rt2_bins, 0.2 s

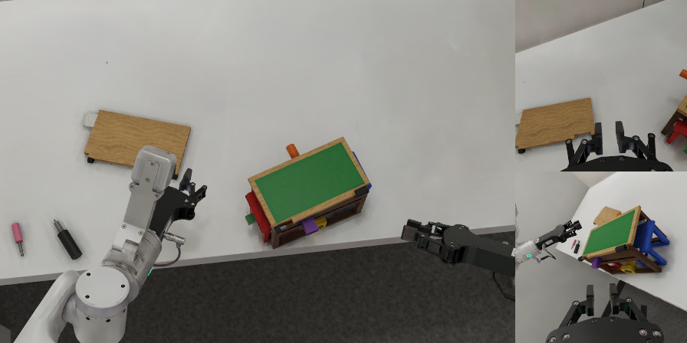R 467 -155 136, 48 85 -21, 51 -47 -72, 19. L 593 155 114, 81 -36 -47, -42 -91 -4, 17. Camera 193 89 1060, 38 -5 -92, -12 -99 0

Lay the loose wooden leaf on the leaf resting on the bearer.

0 127 121 131 121 118 142 186 132 135 109 122 121 138 195
